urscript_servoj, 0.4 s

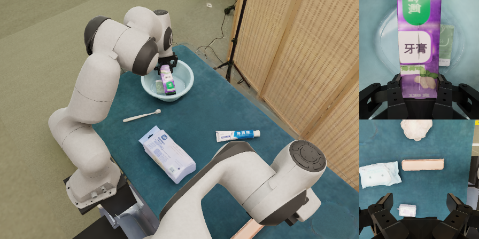R joints 0 -40 1 -152 0 113 45, 337 -243 322, 2 -1 -100, -100 -2 -2, 85. L joints 5 35 27 -110 -27 133 118, 524 541 61, -5 -11 -99, -91 42 0, 46. Camera 16 -269 1109, 32 43 -85, 80 -60 0
servoj([0.0077, -0.7054, 0.0118, -2.6593, 0.0007, 1.9722, 0.7859]) # right
rq_move(0) # right
servoj([0.0855, 0.6093, 0.4637, -1.9117, -0.4642, 2.3151, 2.0558]) # left
rq_move(118) # left

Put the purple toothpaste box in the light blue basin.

servoj([0.0804, 0.6076, 0.4671, -1.9153, -0.4558, 2.3126, 2.0543]) # left
rq_move(0) # left
